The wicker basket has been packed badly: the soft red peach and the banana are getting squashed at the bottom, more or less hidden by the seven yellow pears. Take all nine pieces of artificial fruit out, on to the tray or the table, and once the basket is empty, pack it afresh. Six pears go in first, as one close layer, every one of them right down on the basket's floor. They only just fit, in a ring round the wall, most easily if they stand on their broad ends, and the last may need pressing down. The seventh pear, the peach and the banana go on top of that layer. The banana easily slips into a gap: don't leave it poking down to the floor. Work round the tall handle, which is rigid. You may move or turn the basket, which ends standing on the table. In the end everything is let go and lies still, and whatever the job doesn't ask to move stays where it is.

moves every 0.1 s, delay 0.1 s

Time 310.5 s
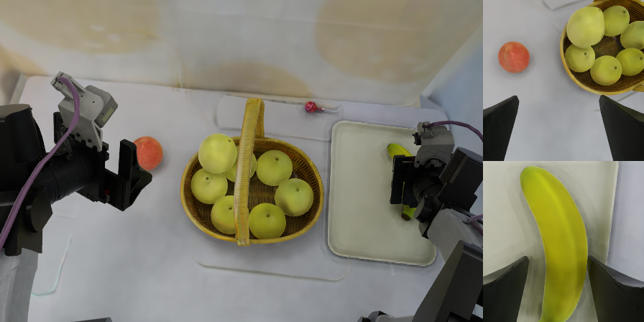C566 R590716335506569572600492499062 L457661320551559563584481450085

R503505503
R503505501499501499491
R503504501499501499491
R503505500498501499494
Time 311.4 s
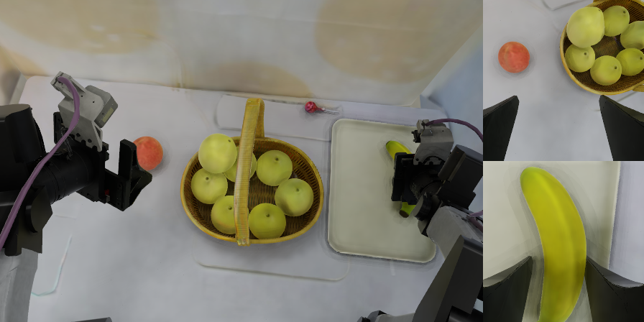C566 R589717336505569572600493500041 L457661320551559563584481450085

R506504499498502498486
R507503499498502498490
R507503499498502498491
R507503499498502498491
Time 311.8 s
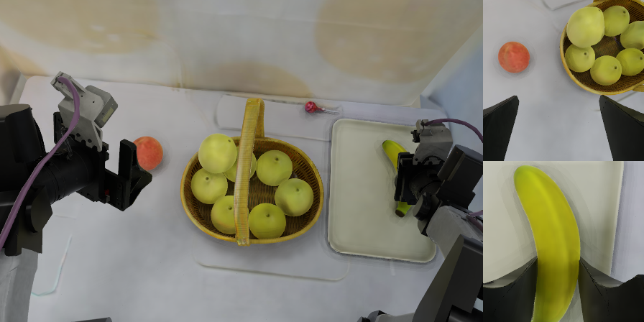C566 R589717336505569572600493500038 L457661320551559563584481450085

R507503499498502498490
R507503499498502498490
R507503499498502498490
R507503499498502498490
R507503499498502498490
R507503499499502498490
R507503499498502498490
R507503499498502498490
R502495499498502498490
R498487499
R488471497499502499490
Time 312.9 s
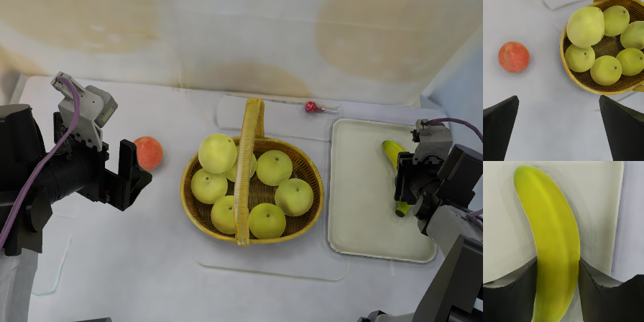C566 R588717335505571570600493500038 L457661320551559563584481450085

R480455498
R468445501506501500490
R460439506511501500490
R459446506511502501490
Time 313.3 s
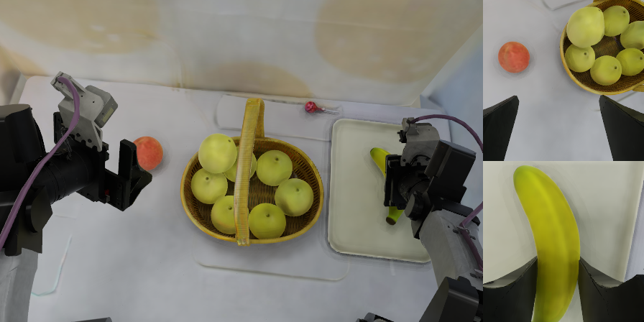C566 R574706330502574567600494504038 L457661320551559563584481450085

R463456505510503502490
R467465503508505503490
R479471505508505502490
R478471504508505503490
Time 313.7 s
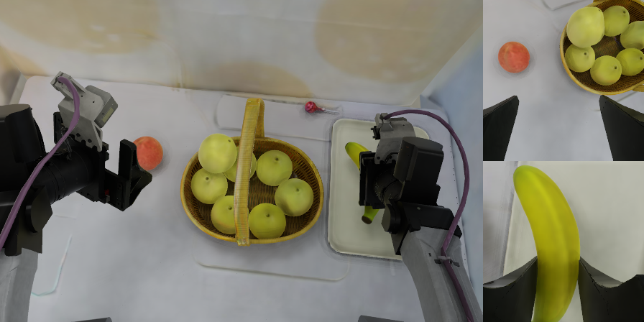C566 R562700328501573569600495504038 L457661320551559563584481450085

R472471502507505503490
R464468501508504503490
R476469505509505503490
R477468505509506504490
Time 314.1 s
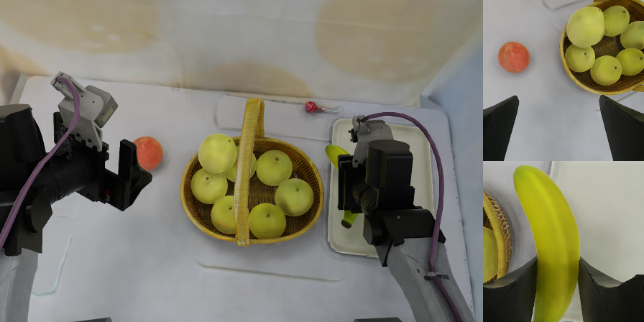C566 R552698325499573569600496505038 L457661320551559563584481450085

R473468502508505504490
R464467501509504504490
R475469505509505504490
R475470503509506505490
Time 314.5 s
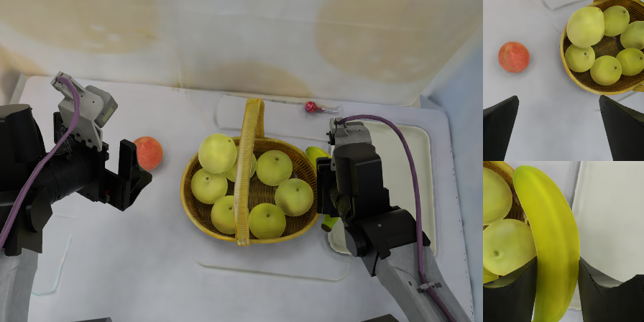C566 R542694323498572569600497506038 L457661320551559563584481450085

R471470501508506505490
R464469499508505505490
R466470501508506506490
R472475502507507506490
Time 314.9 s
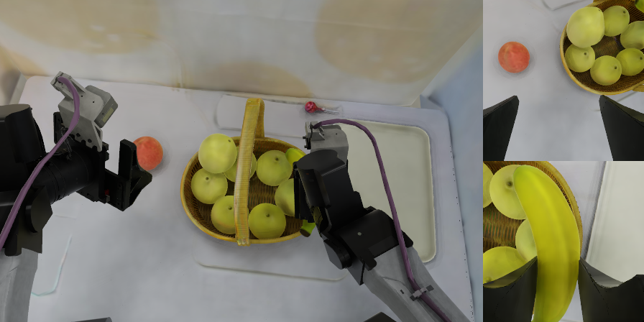C566 R531691320497571570600497507038 L457661320551559563584481450085

R477479502507507505490
R484480505507507505490
R487483506506506505490
R489486506506505505490
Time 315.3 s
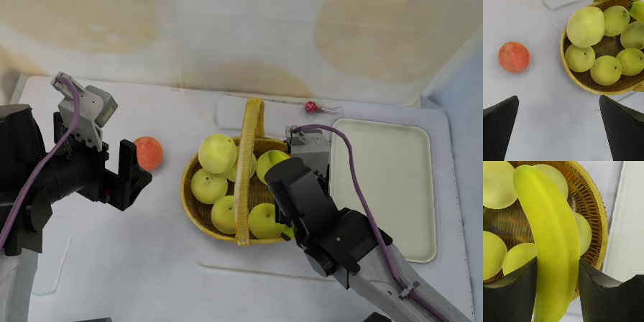C566 R525690318499570571600498504038 L457661320551559563584481450085

R488488506505504504490
R491487506505503504490
R494489508505503504490
R496489509506503505490
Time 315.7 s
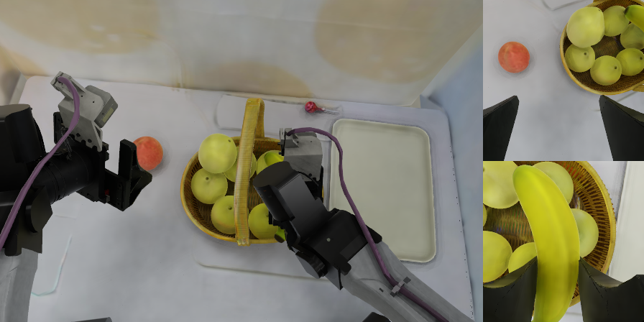C566 R523691318499570572600498502038 L457661320551559563584481450085

R496493509505502504490
R497497507504502503490
R499500505503502502490
R501500504502502502490
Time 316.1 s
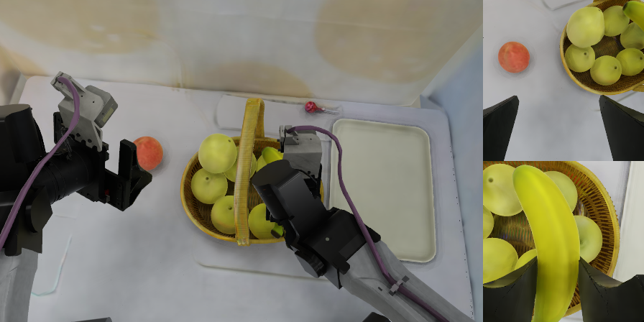C566 R521690319498568573600500502038 L457661320551559563584481450085

R501500502
R501499502
R501499502
R501498503
R501498503502502502490
R501498503502502502490
R501498503502502502490
R501498502
R501498502
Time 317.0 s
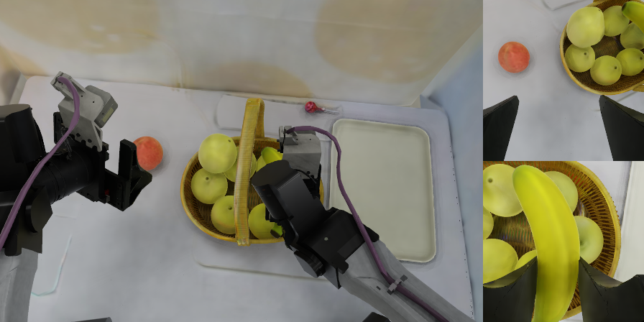C566 R521691320498568573600501502038 L457661320551559563584481450085

R502498502
R502498502
R502498502
R501498502
R501498502
R501498501
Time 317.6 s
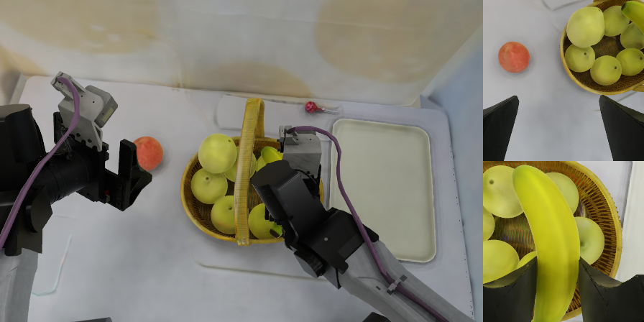C566 R521691320498568574600501502038 L457661320551559563584481450085

R501498501
R502498501
R502498501
R501498501
R501498501
R502498501
R502498501
R501498501
R501498501
R501499503501498499490
R500501505501495497490
R499503506501492496490
R499507506500490494490
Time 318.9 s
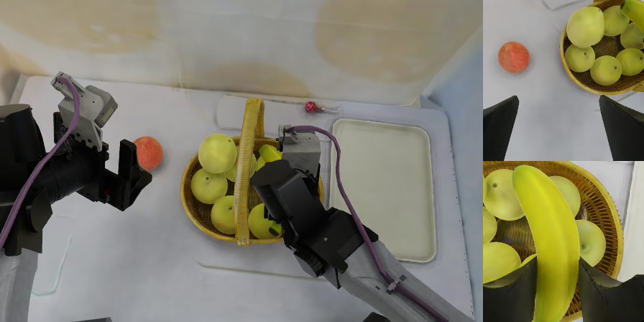C566 R521690321497566575600500504038 L457661320551559563584481450085

R500509505499490494490
R499509503499491495490
R500507502499493497490
R500508501499495498490
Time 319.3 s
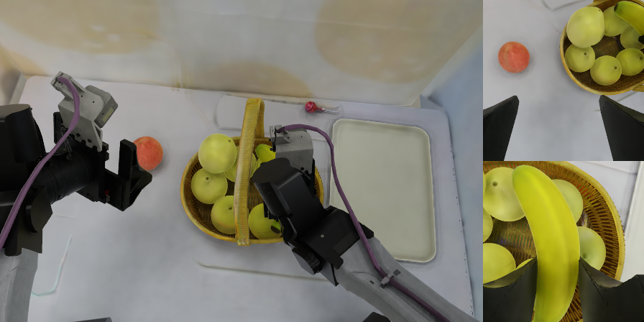C566 R520693322495566575599496511038 L457661320551559563584481450085

R500508502499497499490
R500508501
R500505501
R500502501
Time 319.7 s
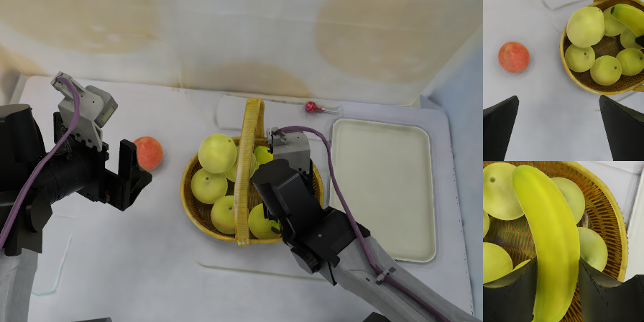C566 R520695323495567574599495512038 L457661320551559563584481450085

hold
hold
R500501501499498500516
R500501500499498500516
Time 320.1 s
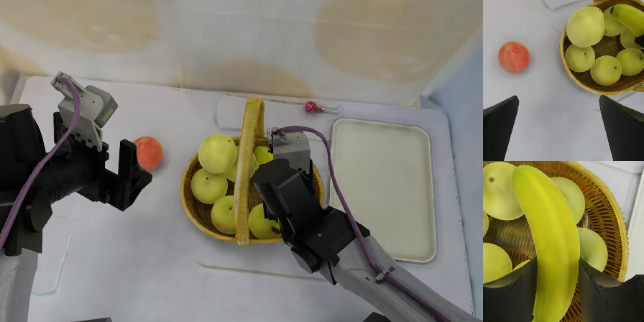C566 R520695323494567574599495513047 L457661320551559563584481450085

R500500500499499500512
R500500500
hold
hold
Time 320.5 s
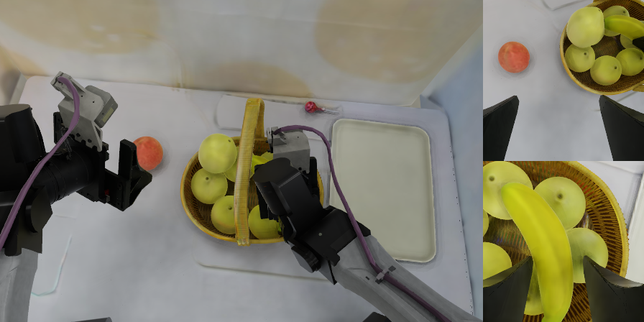C566 R520695323494567574599495513053 L457661320551559563584481450085

R501492492500499501500 L496509504500501501500
R502484485 L492519507
R504473483500497502500 L488532512501502502500
R504464488502495504500 L488545513499503503500
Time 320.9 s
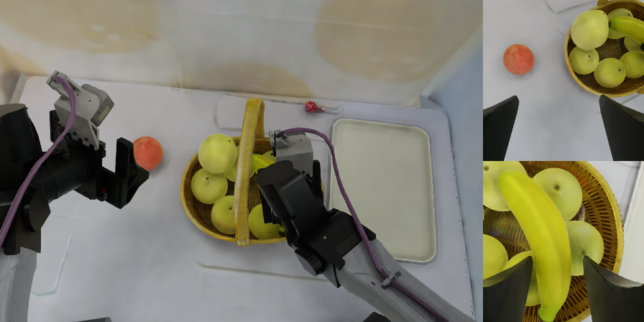C566 R523694318495570571599493514053 L455663323549557566585484450085

R501459493504494506500 L489547511498503503500
R505453503504491508515 L488547510498504503500
R512452510503488509515 L486547509499504503500
R513452512503485509508 L486548509498504503500
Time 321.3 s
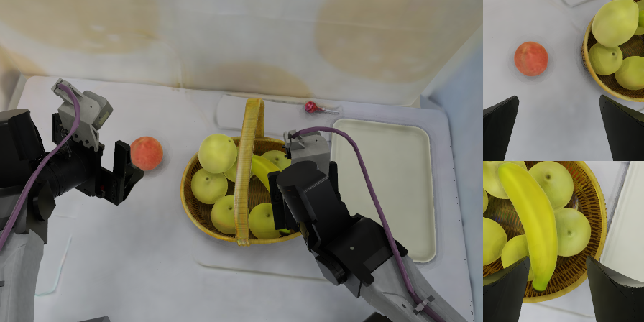C566 R528685318489570571599498517067 L450675328548558566585487449085

R512454511503481508519 L486547507498504502500
R512455510504479508519 L487544506499504502500
R514455511504478508511 L487544505499504502500
R503465507505481506500 L493533501498504501500
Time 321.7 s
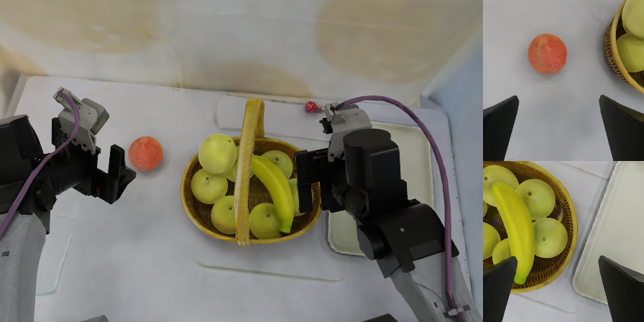C566 R539675322478570568597506525086 L444687332547559565585489448085

R505468503505481506500 L496531500498504500500
R512469498504482506500 L497529503499503500500
R519465501506484507500 L496532503498503500500
R507469502507485505500 L498528498497502500500
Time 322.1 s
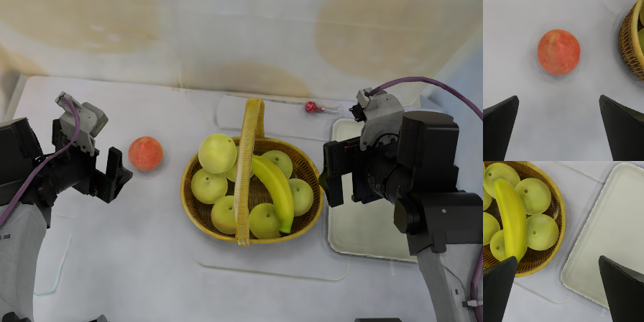C566 R546669322468569564593512534086 L442693335548559565584490447085

R504474500508486505500 L502523498497502500500
R505477498507488506500 L505520500
R508478499507490506500 L506521501
R505479500508490505500 L506521498497501499500
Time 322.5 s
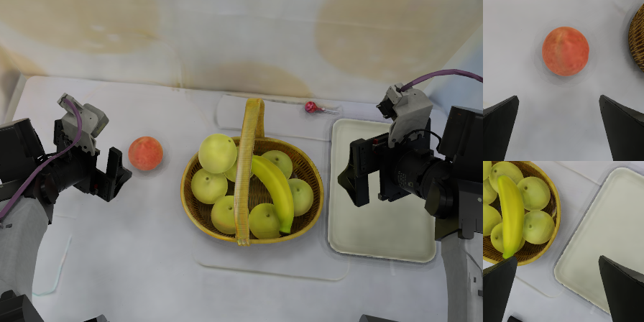C566 R551666321460567563590517540086 L441696337547559565584492446085

R503480501508491504500 L507520497496501499500
R499481501507492503500 L507518495496501499500
R499481502507493503500 L507518496496500499500
R500482501506494503500 L507518497496500499500
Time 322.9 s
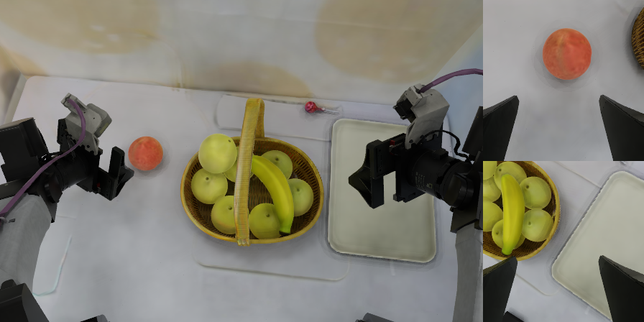C566 R554665320454563562587519545086 L442698338548558566583492445085

R502483501506495503500 L508519498495500499500
R503483501506495503500 L508521498495500499500
R502483501506495503500 L507519497495499500500
R499484502506496502500 L505518495495499500500
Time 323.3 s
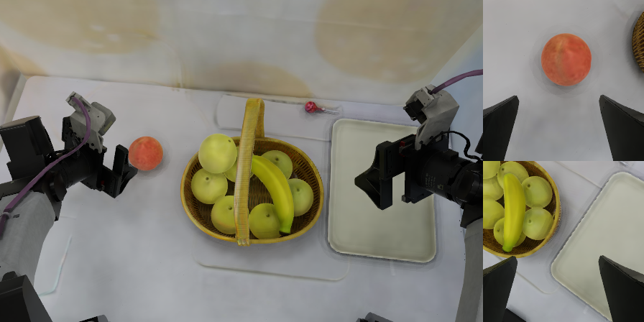C566 R556664320452562562586521546086 L443699340549558565583492445085

R497484502506496501500 L504516494495499500500
R496485502505497501500 L503516493496499500500
R496485502505497501500 L503516493496500500500
R497485502505498501500 L503515493496500500500
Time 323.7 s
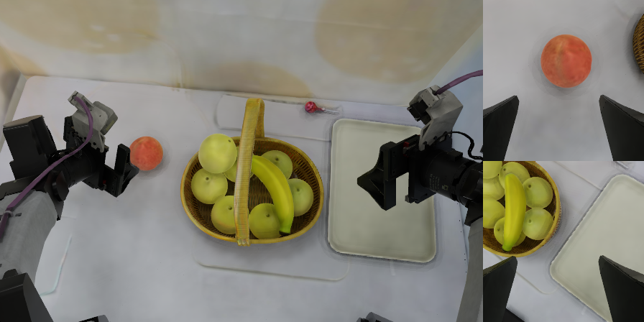C566 R556664320451561562586521547086 L443700340548558565583492446085

R497485502505498501500 L503514494496500500500
R497486502504498501500 L503515493496500500500
R497486502504498501500 L503515494496500500500
R497486502504498501500 L503515494496500500500
R497486502504498501500 L503515493496500500500
R497486502504498501500 L503514493496500500500
R496486502504498501500 L503514494496500500500
R497489501504498501500 L503514494496500500500
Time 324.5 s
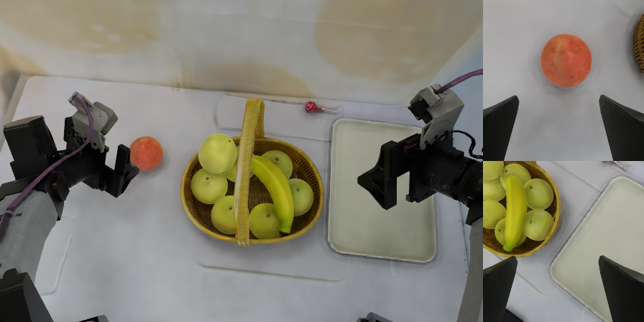C566 R556662320450560563585520548086 L443700340548559565583492446085

R498493500 L503514494496500500500
R498495500 L503514494496500500500
R498495500 L503514494496500500500
R498495500 L502512494497500500500
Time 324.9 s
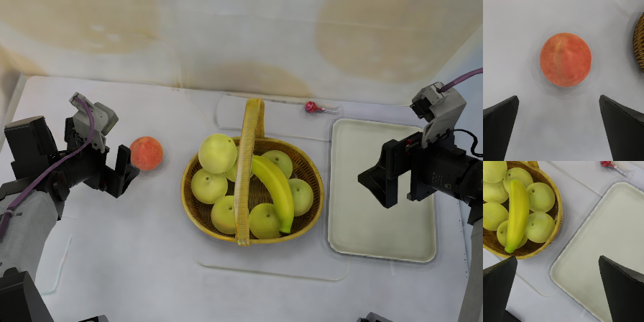C566 R556662320449559563585520549086 L444701339549560564583490446085

R499496500 L501507496
R499496500 L501503498
R499496500
R499496500
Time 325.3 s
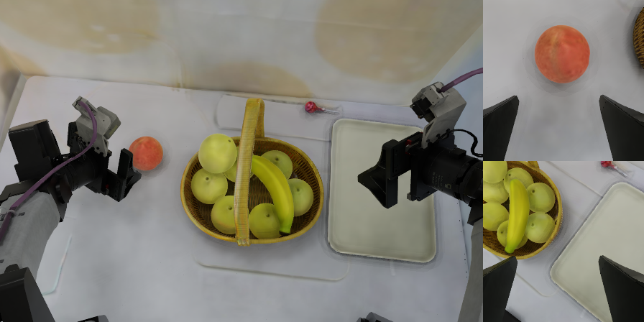C566 R555661320449559563585520549086 L444703338548560563583490446085

R499496500
R499496500
R499497500
R499498500
hold
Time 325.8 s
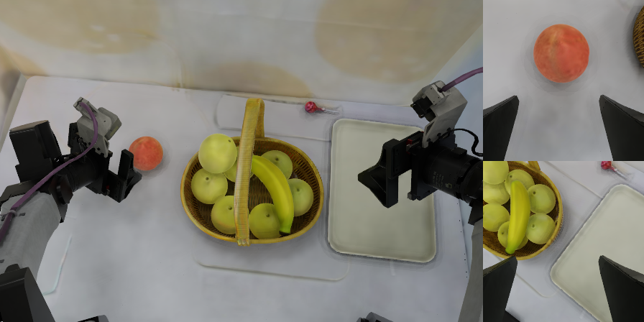C566 R555661321449558563584520550086 L444703338548561563583490446085

hold
L505505506
L509510512
L513517515
L513520514497499499500
L509516510497498499500
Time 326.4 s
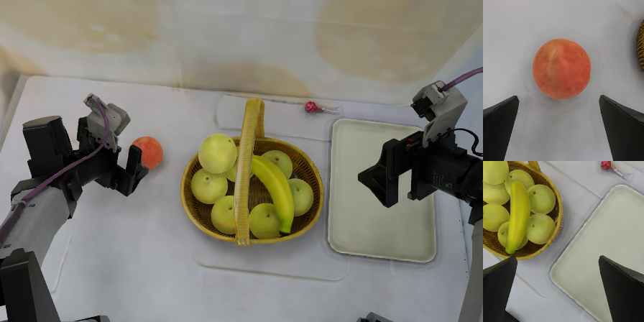C566 R555661321449558563584520550086 L449708344549559563582491444085

L507513508497498499500
L505511509498498500500
L505510509
L504508508
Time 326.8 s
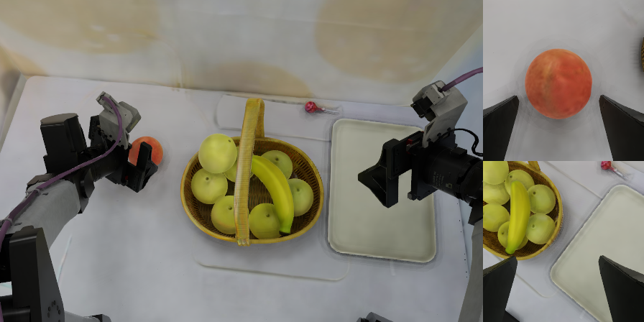C566 R555661321449558563584520550086 L451711346549560563583490445085

L503504508
L502503509
L502503509
L502503510
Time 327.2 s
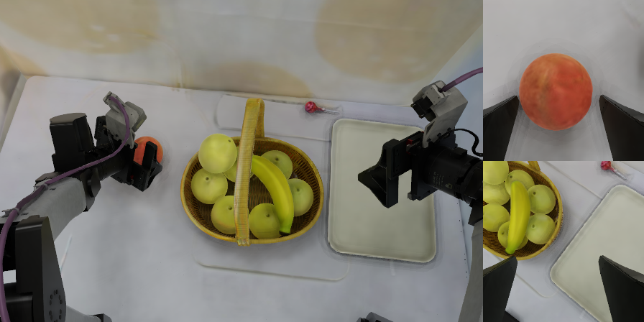C566 R555660321449558563584520550086 L453714347549561562583489445085

L502501511
L501499510
L499496509
L498494509502499500476
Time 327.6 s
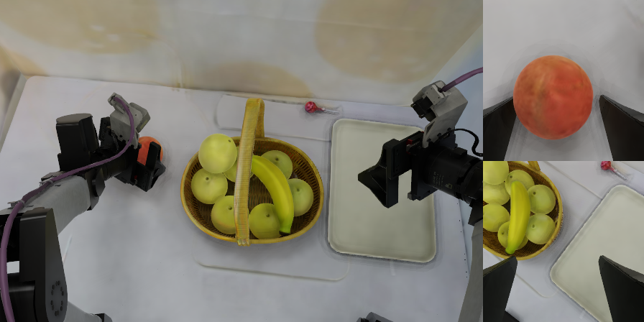C566 R555660321449558563584520550086 L453716347549562562583488446080

L498494509502499500476
L498494509502499500486
L498494509502500500494
L498494509502500501495
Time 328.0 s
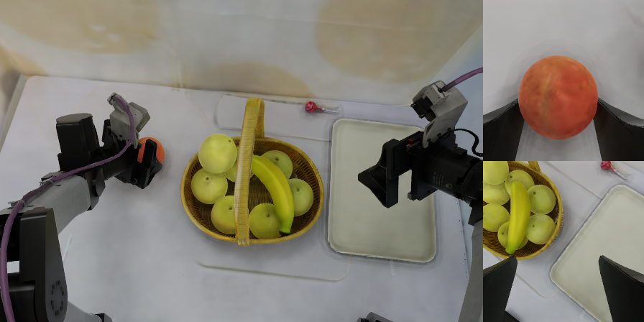C566 R555660321449558563584520550086 L453716347549562562583488446066

L498494509502500501495
L498494509502500501505
L498494509
L498494509
L499494508
L500496505
L500498502
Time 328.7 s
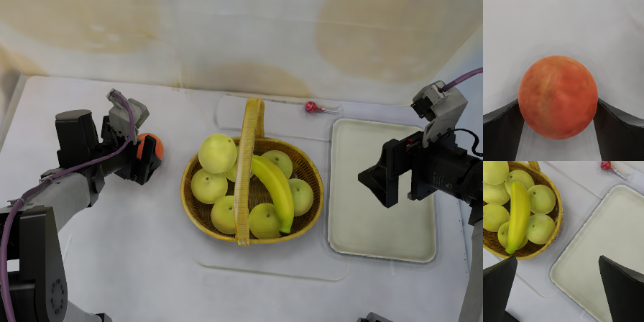C566 R555660321449558563584520550086 L453714350548561563584490446066

hold
hold
L502491496500501500490
L504482491499502500490
L509463485500503500490
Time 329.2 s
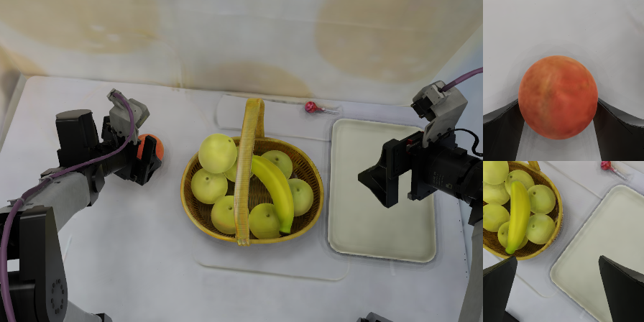C566 R555660321449558563584520550086 L453715347548564559584486447065

L513444484504504501490
L519434482507505501490
L523435478506505502490
L525450475505503502504
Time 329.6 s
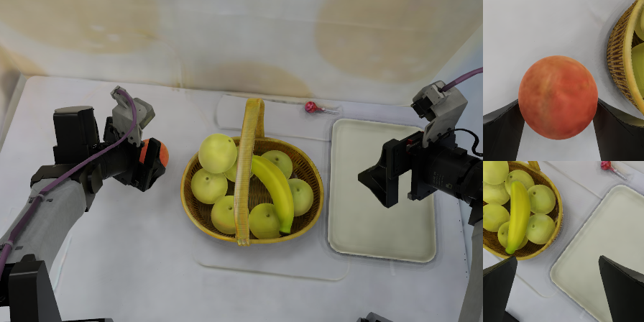C566 R555660321449558563584520550086 L460699338551566555580486442065

L524463476505501501500
L522473475503500500490
L523482471
L525489468500499500490
